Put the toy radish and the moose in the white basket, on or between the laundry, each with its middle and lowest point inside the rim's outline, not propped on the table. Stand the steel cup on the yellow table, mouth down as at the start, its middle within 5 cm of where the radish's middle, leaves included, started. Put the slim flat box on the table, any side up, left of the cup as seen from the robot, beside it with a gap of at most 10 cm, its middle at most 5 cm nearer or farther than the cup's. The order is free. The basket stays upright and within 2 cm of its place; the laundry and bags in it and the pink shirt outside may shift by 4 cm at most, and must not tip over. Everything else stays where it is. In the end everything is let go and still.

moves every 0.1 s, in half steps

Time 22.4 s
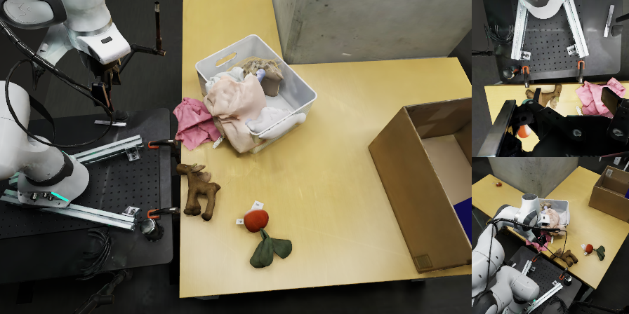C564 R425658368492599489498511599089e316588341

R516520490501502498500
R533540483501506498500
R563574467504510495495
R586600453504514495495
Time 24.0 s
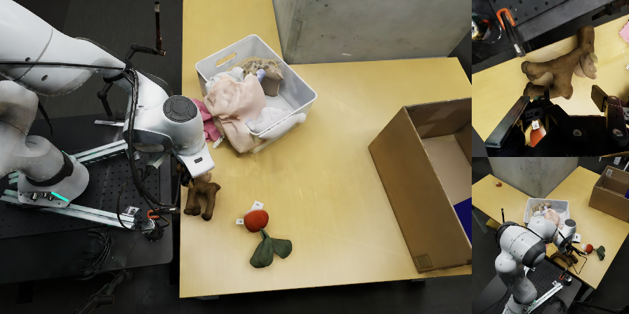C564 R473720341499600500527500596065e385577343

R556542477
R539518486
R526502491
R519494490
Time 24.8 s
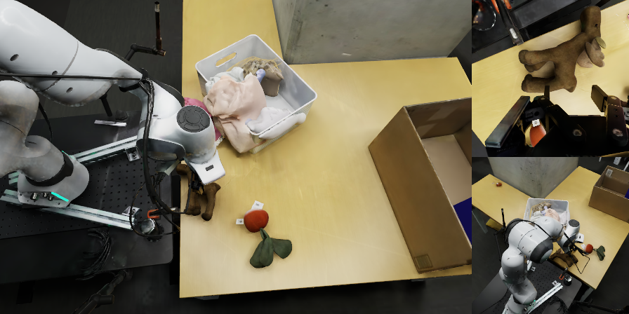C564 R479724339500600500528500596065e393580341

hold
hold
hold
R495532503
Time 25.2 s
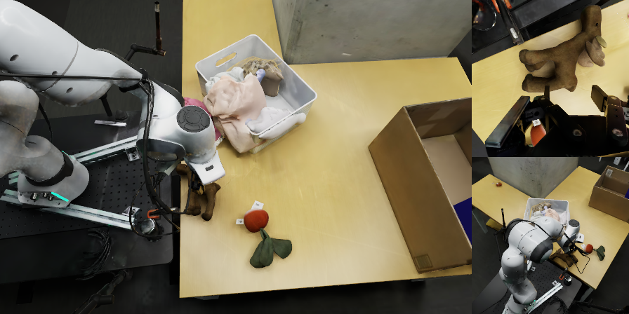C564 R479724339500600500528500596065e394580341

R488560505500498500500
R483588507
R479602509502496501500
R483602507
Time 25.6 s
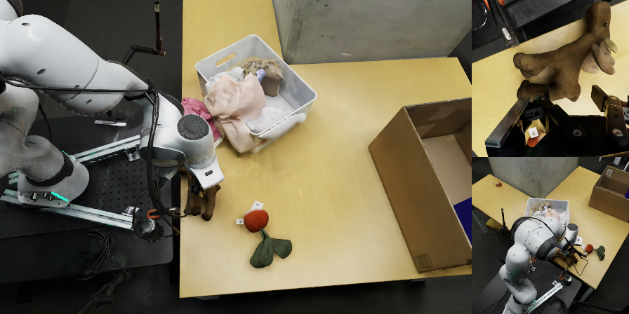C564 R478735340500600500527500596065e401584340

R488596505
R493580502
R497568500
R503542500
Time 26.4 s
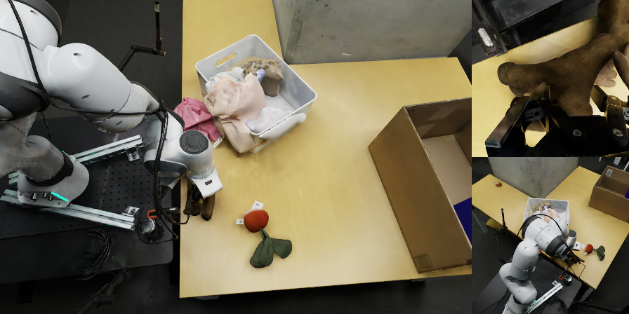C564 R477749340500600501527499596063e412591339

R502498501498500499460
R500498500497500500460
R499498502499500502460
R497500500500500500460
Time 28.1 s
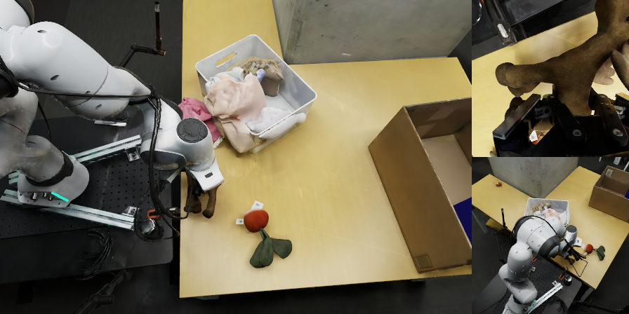C564 R478737339502600499527501596044e403585341

R483484507
R491490508
R496492505
R500494503
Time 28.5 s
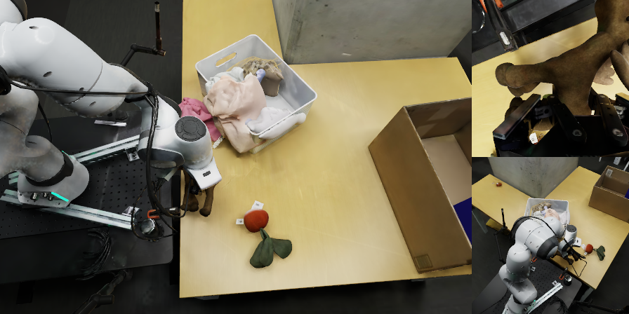C564 R476736340500600500527500596044e401583341

R503496500
hold
hold
hold
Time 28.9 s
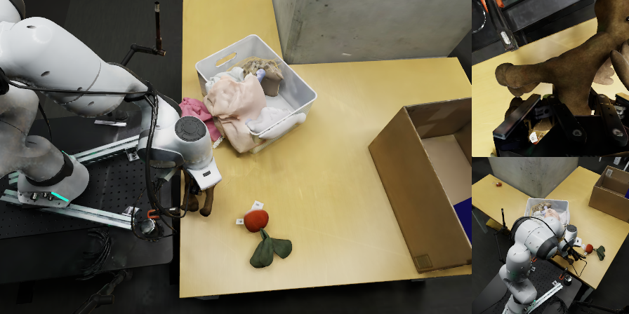C564 R477735340500600500526500596044e400583341

hold
R489486522500494500490
R475470542497488500490
R453444576494478498490
R435420600493472496490
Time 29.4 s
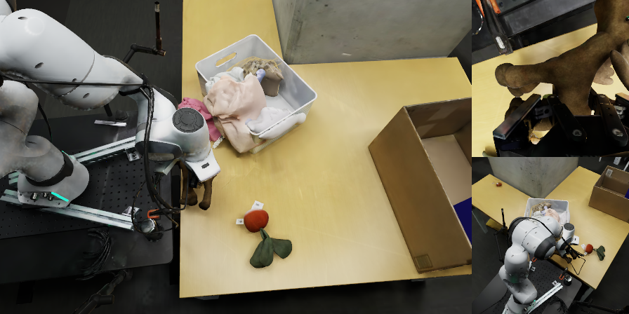C564 R474732347500600500520500598044e395581343

R421402619488466495490
R414392624487462494490
R414390627485462493490
R417394627485464493490
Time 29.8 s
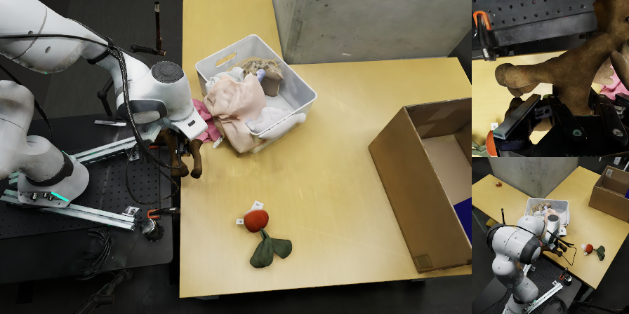C564 R462718368501600496499504600044e377575348

R427400630485464493490
R438408636485466493490
R451416645487466494490
R463424656488466495490
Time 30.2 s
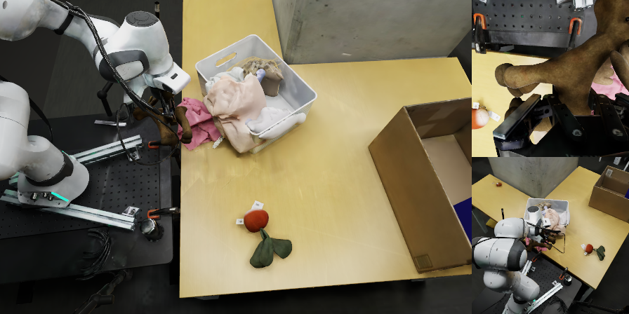C564 R451705389505599490479511597043e361574350

R483434667489466498490
R500442677489466498490
R522460683487466500490
R542478687487466500490
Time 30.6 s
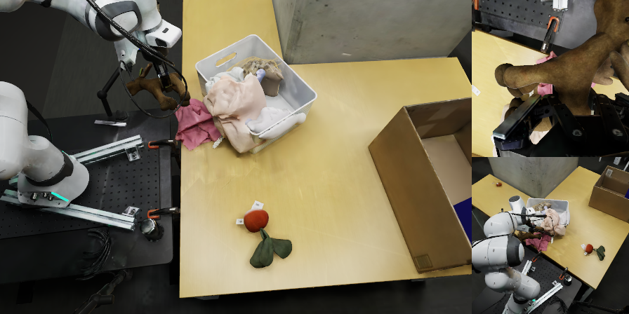C564 R447694413509598485460518590043e362574354

R566496689487466502490
R586508691488468505490
R617514680488468508490
R640518671488468508490
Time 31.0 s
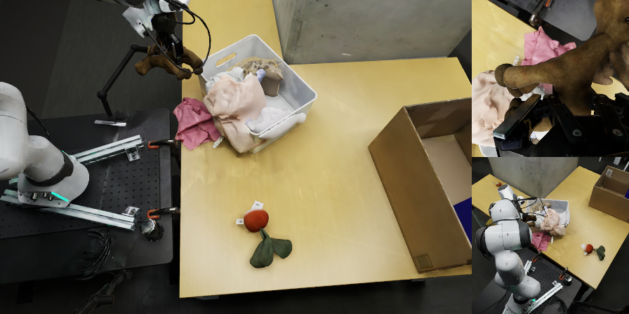C564 R455691436512597480443523579043e381578361

R670524639488468508490
R690526614485468508490
R704534576485466508490
R711540550485466505490
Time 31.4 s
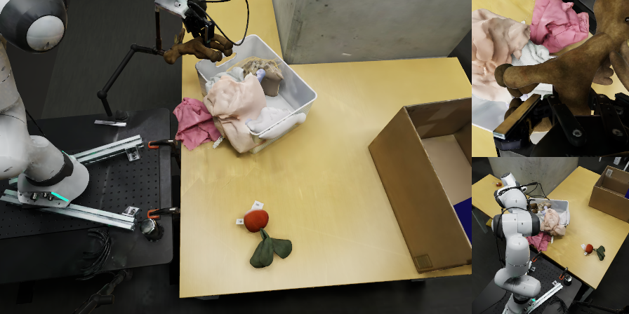C564 R479690449512596477429525566043e403591371

R684570532486472504490
R654598524489480501490
R604612524492488501490
R567614523493494499490
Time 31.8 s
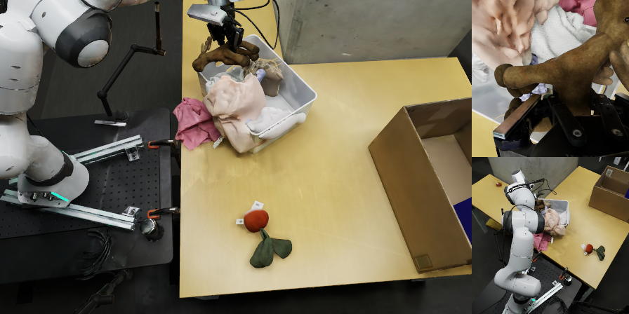C564 R497701450511596475422524557043e416604377

R541594522494496495490
R531576522495498493490
R529550522497498492490
R528534519498498490490
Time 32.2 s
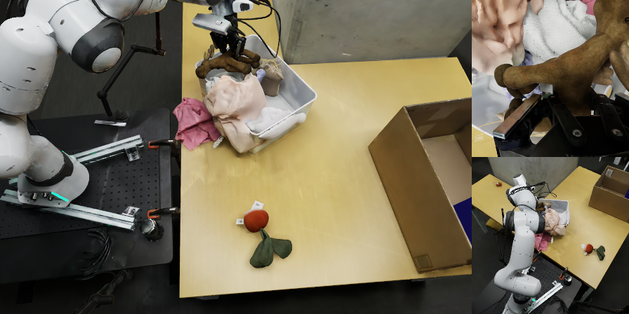C564 R498709451509596473421523556043e419610379

R530526518499498489490
R529524515499498489490
R528526514499498489524
R528526514498498490524
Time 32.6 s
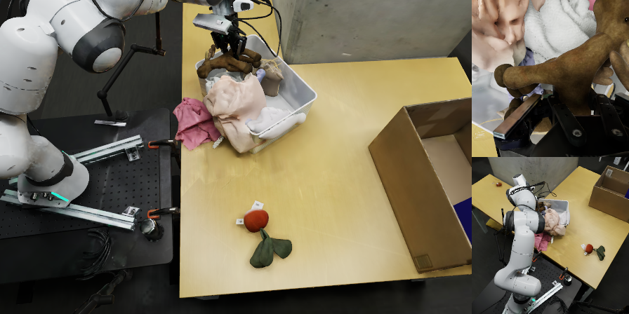C564 R500709451511596473421525556046e419610380

R521526513499500492524
R515520510500502494517
R509512508500502497507
R506502502
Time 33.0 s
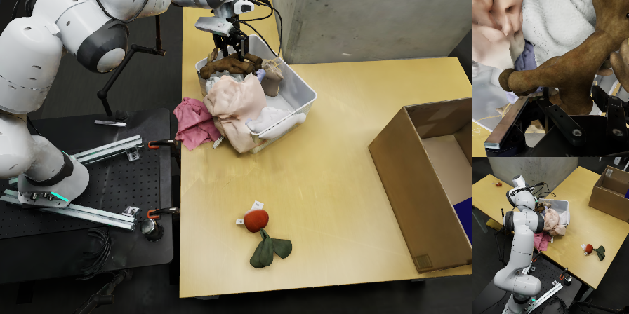C564 R502712453514595473421527555067e420613382

hold
R500496497
R498496496
R495498496
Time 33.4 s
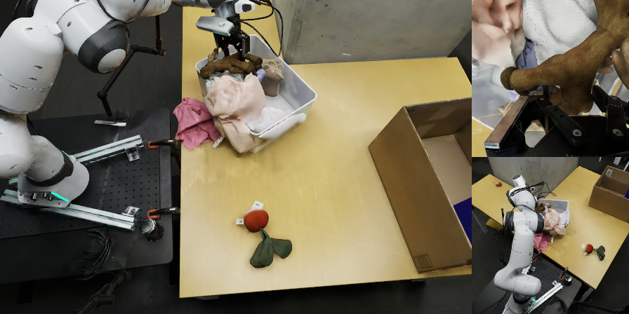C564 R502712453514595473421527556067e420613382

R494500495
R494500495
R494500495
R494500495
R494500495
R494500495
R494500495
R495500496
R495500496
R497500497
R497498497
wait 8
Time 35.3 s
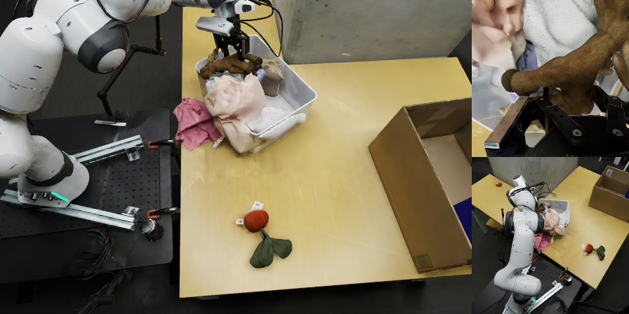C564 R502712452514595472421527556067e420613382

hold
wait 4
R495476509
R491452516
R494414516501502498500
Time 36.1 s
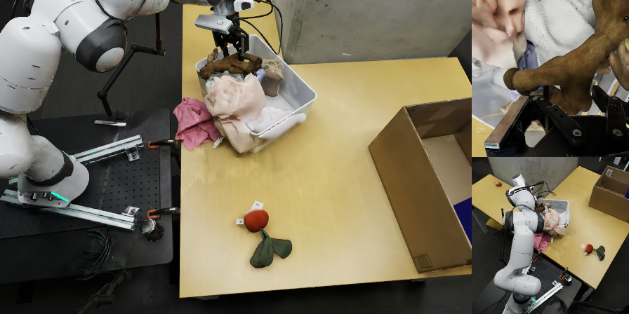C564 R501709453514595472422528556067e419611381

R500386513503504500500
R527386478507518498500
R553400445513528498500
R578424406518540497500
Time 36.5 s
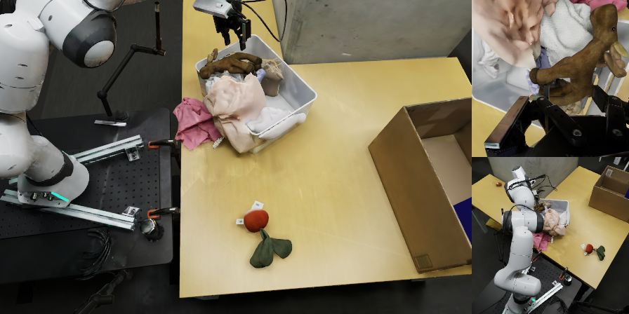C564 R504692449513596475427527563067e417606378

R596440379521548497500
R599450364523554498495
R596454364524554497495
R587458366524554497495
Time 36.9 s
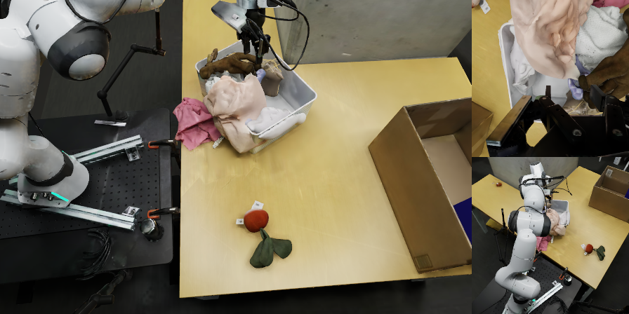C564 R518683427507598482447519583062e418602367

R579462365522554496500
R561478359521556497500
R546494352521556497500
R528520348520556499500
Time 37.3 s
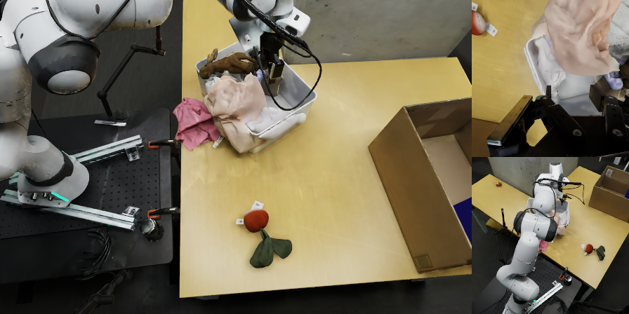C564 R527679403502600491473509596060e419598357

R517538343518556500500
R510552342518556500500
R505560344516556500500
R506564346514556502494
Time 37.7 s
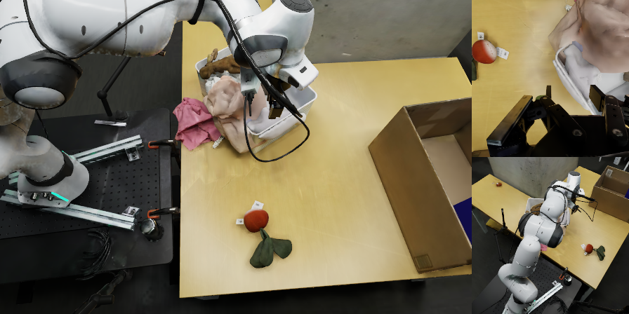C564 R529687377497600500501500600059e417595347

R506566349516556503494
R509568352515556505494
R512570352515556505500
R516572353513556506500
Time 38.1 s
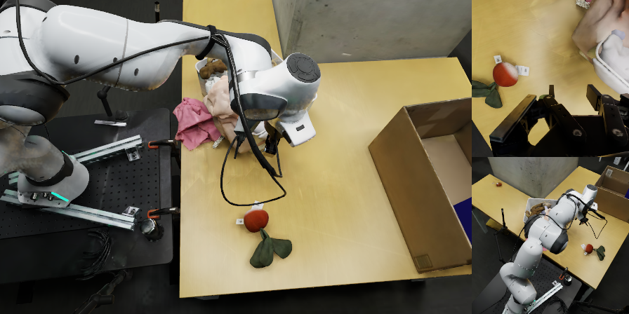C564 R527696352493599508530494595053e417596339

R522578355512556508500
R528584355512556508500
R532586353512556510500
R539586351511556512495
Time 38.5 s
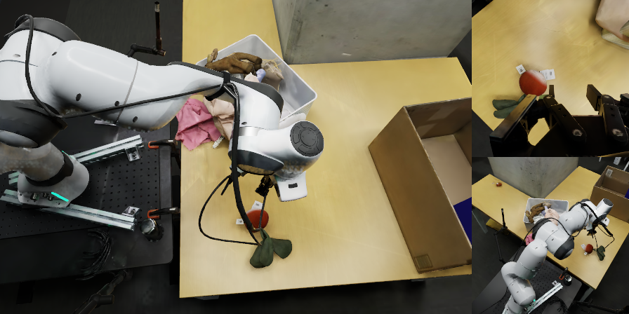C564 R525707328490598517556492582052e420600330

R543584349510554513495
R543584349510554516495
R541584351510552519500
R542578362508548518500
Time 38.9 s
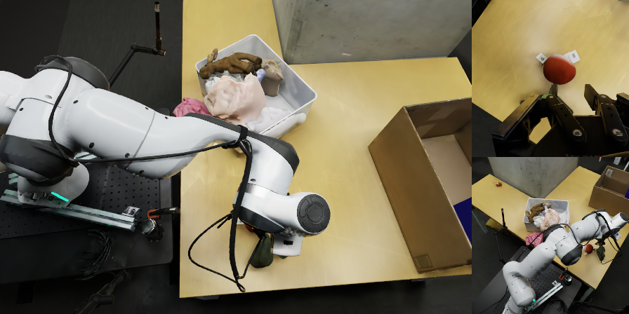C564 R526718304487596525578494563046e426611320

R542574375507542517500
R541560403504532514500
R540550429504524511500
R538534462500514506500
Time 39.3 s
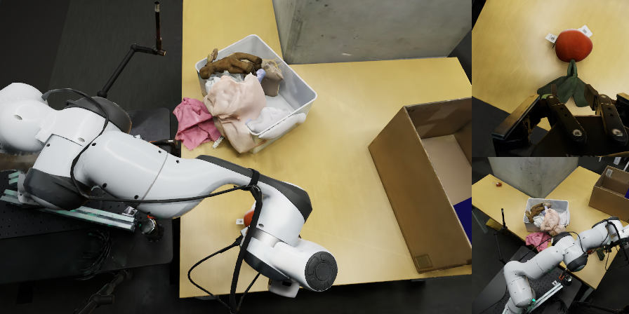C564 R527726289485594531588498548046e431625312

R536522483499508504500
R531514495
R527510499
R523510501
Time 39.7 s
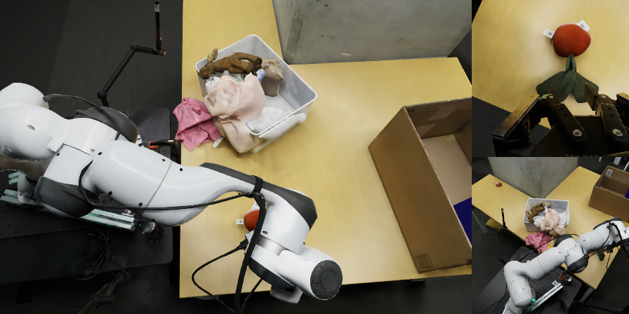C564 R529726287484593532589499546046e433631311

R520512501
R520512499
R519502493
R518492492
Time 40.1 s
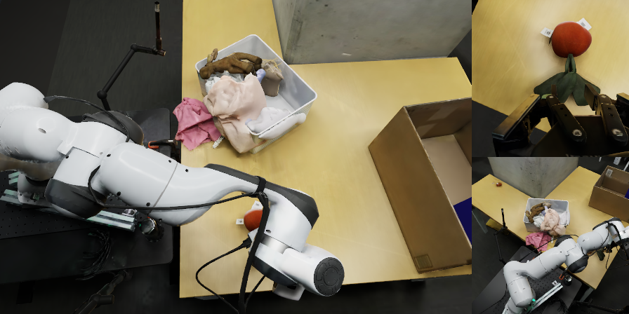C564 R530730289482593531589501546046e434635312

R513484490
R507482492
R501488496
R498496499
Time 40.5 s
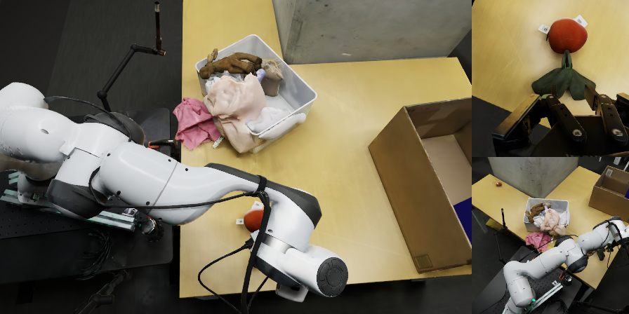C564 R532728287484594530589500546046e435636312

R496500502
R496502502
R496502502
R496502502
R496502502
R496502502
R496502502
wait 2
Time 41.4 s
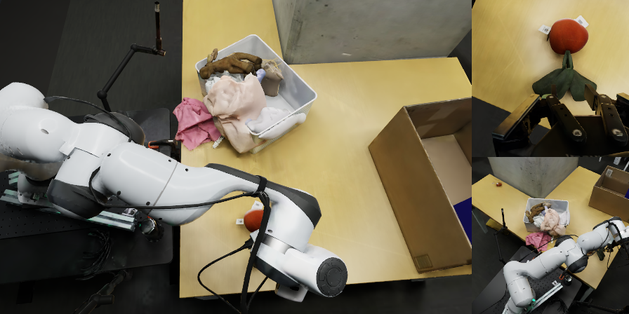C564 R531728287484594530589501546046e434636312

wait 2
R502496501
R489512528
R478528553
R467548575
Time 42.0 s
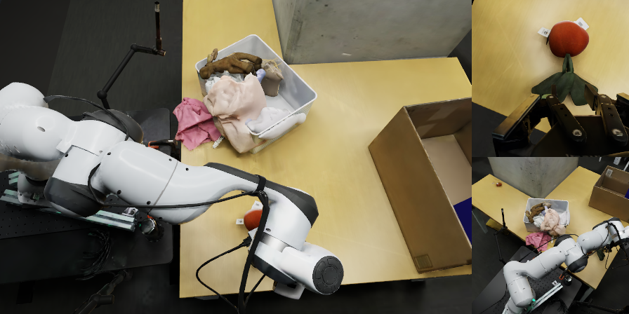C564 R530731291484594531589500546046e434633313

R460560587
R464570569
R472574547
R483568523
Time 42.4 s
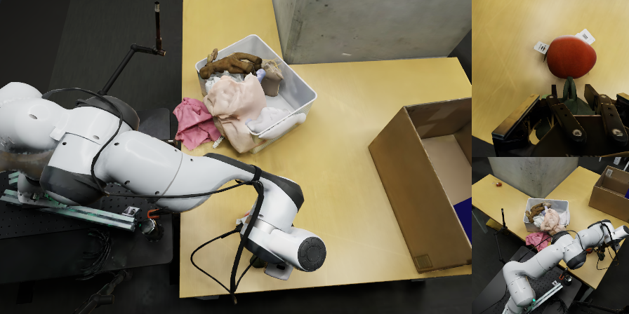C564 R525742301483593531588501547046e434629316

R493564508
R503542500
R510528498
R514516496
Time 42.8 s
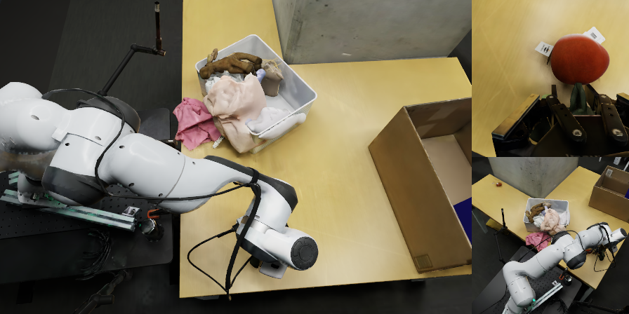C564 R523748301482593531589502546046e434629316

R515510497500500494500
R515508497500500494460
R513508498498498496460
R508508499500498497460
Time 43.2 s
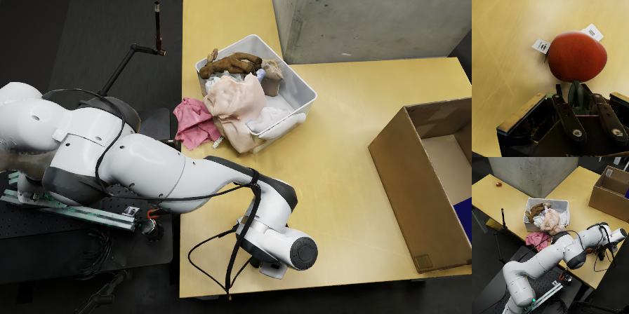C564 R524748301484594531589500545028e434629316

R506506500500498497467
R506504500500498497477
R504504501500498500481
R502504501500498500482
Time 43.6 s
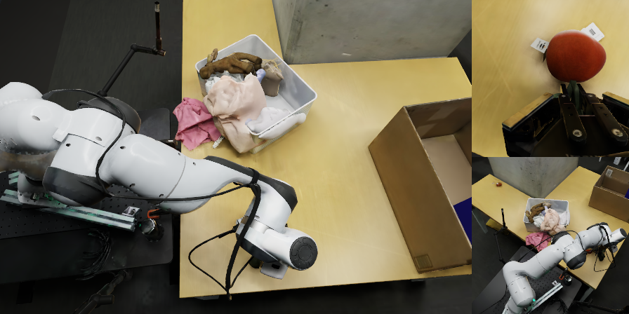C564 R525748301485594530589500546018e434630316

R502504501500500500482
R502502501500500500483
R503502500
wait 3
R500468500
R498432499
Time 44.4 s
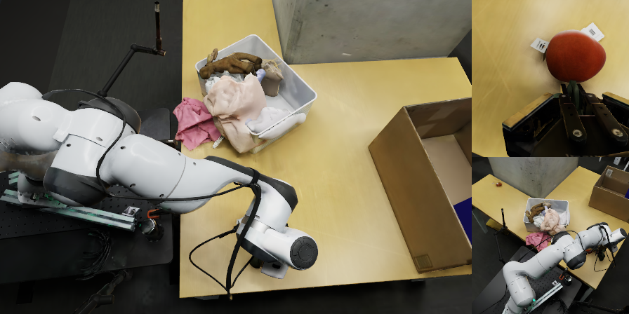C564 R525748301485594530589499546018e434629316

R497414500
R492398501
R485414503
R479436503
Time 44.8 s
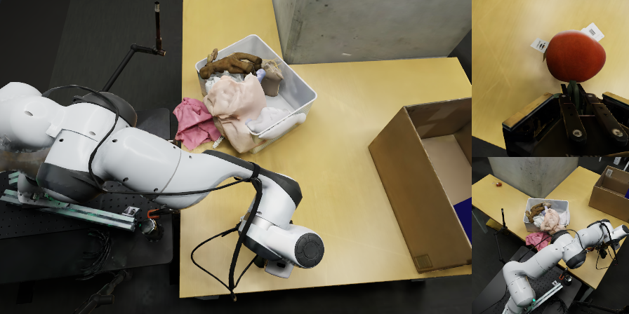C564 R528739301487595530588497547018e433626317

R476458503500502506490
R473472503502502507490
R473476503502502507490
R473476503502502507490
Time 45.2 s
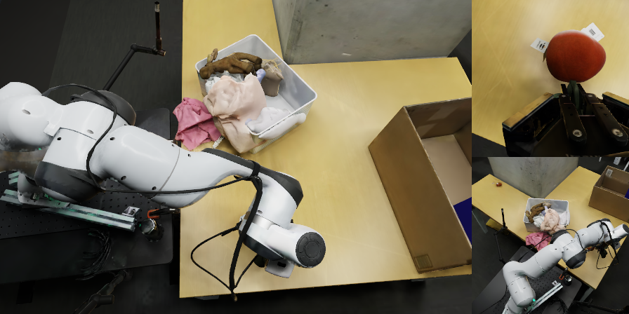C564 R527738301486594530588498547018e433625317

R477476502500502506490
R482478500
R487484500
R491494498
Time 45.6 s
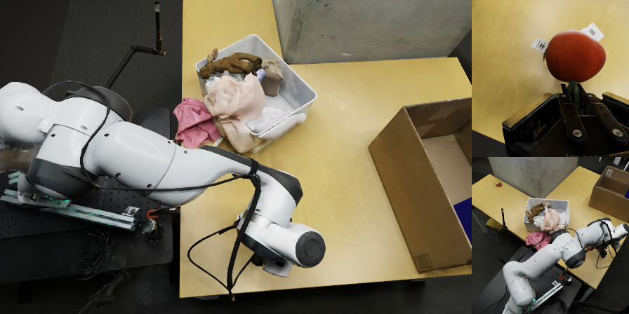C564 R525735301485594531589499546018e432623317

R496500499
R498506499
R503506497
R505504497
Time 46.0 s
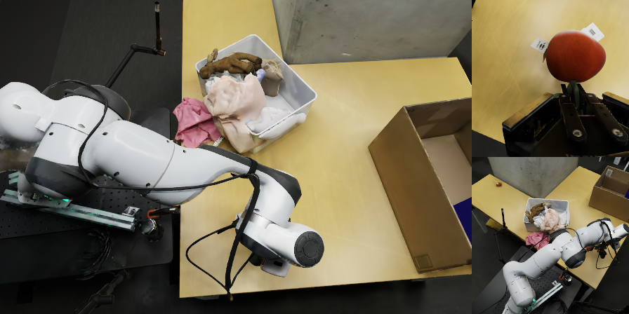C564 R524735301484594531589500546018e431622317

R505504497
R507504498
R507504498
R507502498
R507502498
R507502498
R507502498
R507502498
R507502498
R505504497
R504504498
R504506498
R503506500
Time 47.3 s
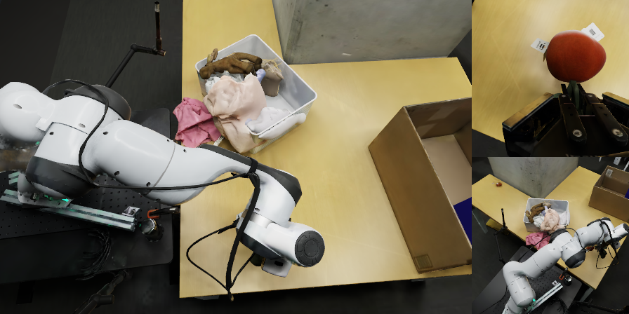C564 R525734301484594531589500546018e431622317

R503504500
hold
hold
hold
